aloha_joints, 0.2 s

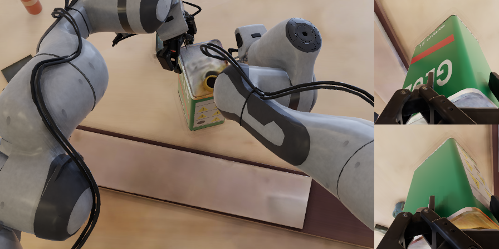R joints -10 4 29 -126 18 144 -60, 555 -84 238, 16 29 -94, -90 45 -1, 73. L joints -17 30 -2 -83 -17 109 102, 636 25 238, -13 -25 -96, 90 -43 -1, 73. Camera 114 -7 1099, 37 2 -93, 5 -100 0
[-0.289, 0.531, -0.032, -1.443, -0.289, 1.895, 1.773, 0.83, -0.179, 0.070, 0.508, -2.207, 0.322, 2.508, -1.050, 0.83]

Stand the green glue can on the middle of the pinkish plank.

[-0.296, 0.441, -0.061, -1.545, -0.334, 1.890, 1.775, 0.83, -0.167, 0.028, 0.531, -2.192, 0.380, 2.523, -1.040, 0.83]
